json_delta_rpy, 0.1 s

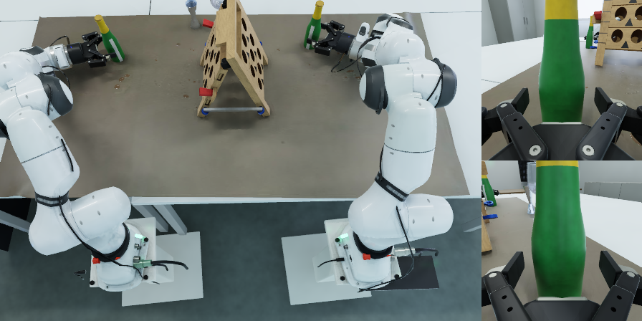R 767 -280 64, 50 86 -9, 86 -51 -1, 87. L 717 476 66, 33 -94 -9, -94 -33 0, 87. Camera -228 -16 1160, 39 1 -92, -1 -100 -2

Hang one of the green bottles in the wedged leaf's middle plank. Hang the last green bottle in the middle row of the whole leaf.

{"left": {"rotation": {"roll": 0.1, "pitch": 0.0, "yaw": 0.1}}}
